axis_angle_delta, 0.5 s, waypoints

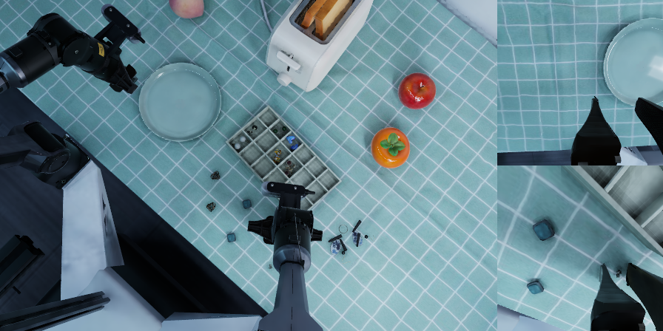R 191 -163 13, -3 -2 -100, 55 -83 0, 27. L 214 289 122, 23 -1 -97, -4 -100 0, 48. Camera 113 -146 1030, 14 13 -98, 66 -75 -1

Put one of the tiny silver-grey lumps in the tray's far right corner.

right position: -0.1 -0.1 -0.3; rotation: 0.60 -0.80 -0.06 0.6; gripper: 0.0
left position: 0.0 0.0 0.0; gripper: 5.0
